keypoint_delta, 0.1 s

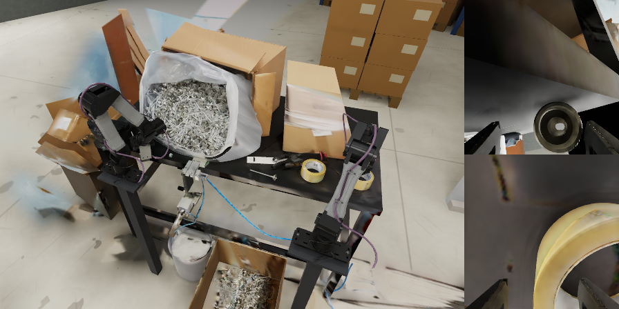R 531 926 891, -2 99 15, 100 1 10, 43. L -472 951 1125, -46 74 49, -84 -17 -52, 53. Camera 977, 0 67 74, 100 0 0

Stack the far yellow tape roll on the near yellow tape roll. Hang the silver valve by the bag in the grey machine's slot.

R500500500504500501495500500 L497504499495496501504500503
